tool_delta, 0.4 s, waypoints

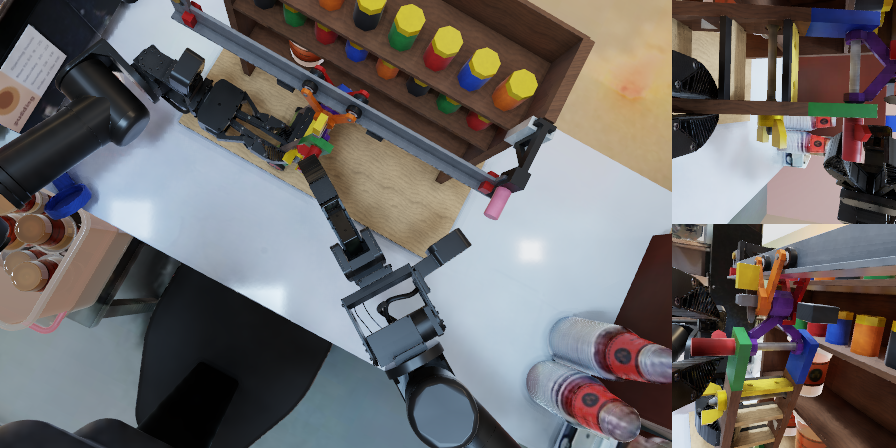R 21 582 123, -45 19 87, 21 97 -10, 35. L -12 726 185, 86 16 -48, -48 0 -88, 12. Camera 840, 9 99 9, 100 -9 0

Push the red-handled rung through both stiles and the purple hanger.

R496509504526498519501 L500500500500500500488
